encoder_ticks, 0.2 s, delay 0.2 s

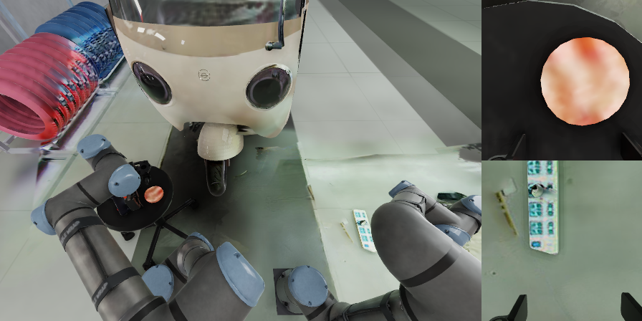R joints -146 -103 -110 -57 90 -51, 179 -759 255, 1 0 -100, -10 -100 0, 88. L joints -42 -60 -119 -90 90 115, 287 369 423, 0 0 -100, -93 -38 0, 88. Camera -76 -34 1124, 62 0 -79, -1 -100 -1
382,880,796,1396,3074,1464,88,1570,1365,692,1019,3075,3359,88

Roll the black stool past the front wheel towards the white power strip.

382,880,796,1396,3074,1464,88,1531,1381,680,1012,3076,3321,88
